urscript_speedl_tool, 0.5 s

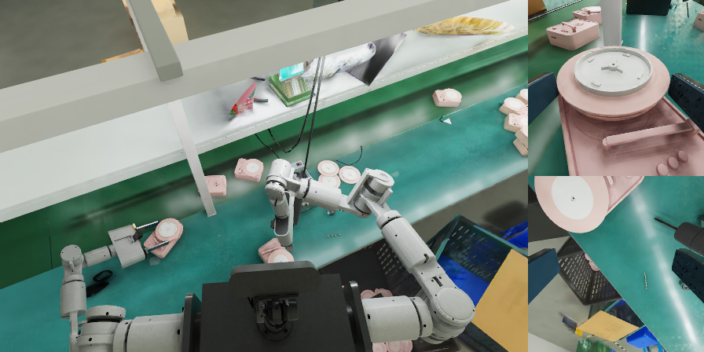R 86 1080 458, 21 98 -2, 9 1 100, 93. L -445 1190 515, 78 35 53, 56 1 -83, 93. Camera 1254, -1 83 56, 100 1 0

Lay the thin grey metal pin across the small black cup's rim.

speedl(in_tool([0.000, 0.000, 0.000, 0.00, 0.00, 0.00]), a=5) # right
rq_move(0) # right
speedl(in_tool([0.045, -0.005, -0.026, 0.00, 0.00, 0.00]), a=5) # left
rq_move(0) # left
